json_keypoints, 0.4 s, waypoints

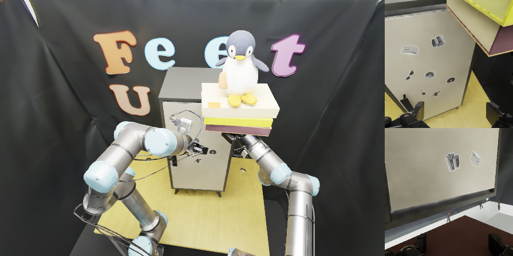R 399 -44 934, 72 67 21, -68 73 1, 88. L 272 88 877, 65 -21 -73, -30 -95 1, 88. Camera -285 6 1500, 72 11 -68, 15 -99 -1
{"right": {"points": [312.7, -123.6, 909.3, 435.4, -82.8, 933.5, 361.8, -4.3, 934.9]}, "left": {"points": [193.4, 113.1, 964.2, 255.6, 36.8, 876.9, 287.7, 139.4, 876.4]}}

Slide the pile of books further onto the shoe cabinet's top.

{"right": {"points": [331.5, -32.6, 958.9, 452.8, 11.7, 984.2, 377.1, 88.2, 984.2]}, "left": {"points": [187.0, 117.5, 989.6, 278.0, 39.1, 936.1, 304.9, 143.1, 937.2]}}
